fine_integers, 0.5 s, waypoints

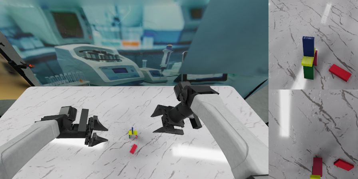R 418 -96 147, 4 40 -92, -100 -4 -6, 72. L 389 132 83, 15 -91 -39, -99 -16 -1, 46. Camera 182 -12 619, 69 1 -72, 1 -100 -1
41802,-9619,14676,-20235,19289,3536,7174,38858,13205,8290,16364,-14018,10941,4631

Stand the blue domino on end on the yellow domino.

done
